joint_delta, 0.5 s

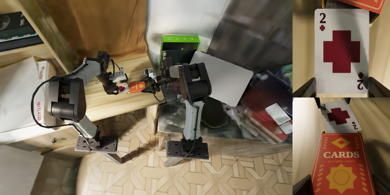R joints 15 121 70 -27 -65 -76, 332 17 46, -16 90 -41, 99 15 -3, 63. L joints -3 93 60 -51 13 59, 294 172 63, 9 -24 -97, -90 -44 3, 55. Camera -153 -23 848, 46 2 -89, 6 -100 1

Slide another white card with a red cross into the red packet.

R500500500499495500478 L495547527479502594498
